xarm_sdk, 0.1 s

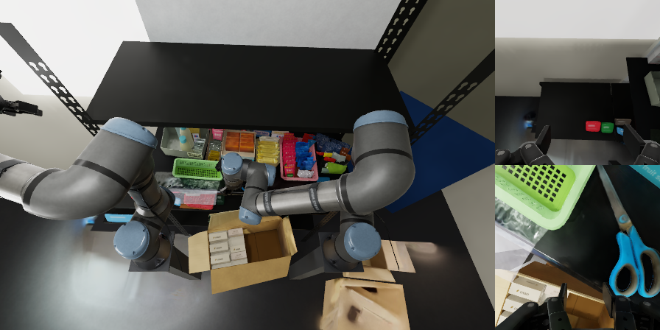R 264 59 36, 11 0 -99, 49 -87 6, 47. L 377 765 414, 48 0 -88, 0 -100 0, 88. Camera -174 17 1015, 51 -2 -86, 0 -100 2
right.set_servo_cartesian([263.5, 58.5, 35.8, 176.8, -5.2, 29.7])
right.set_gripper_position(459)
left.set_servo_cartesian([377.3, 764.7, 414.1, 179.8, -28.6, 0.2])
left.set_gripper_position(850)

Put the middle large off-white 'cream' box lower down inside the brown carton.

right.set_servo_cartesian([203.2, 61.8, 27.7, 172.4, -6.3, 15.6])
right.set_gripper_position(465)
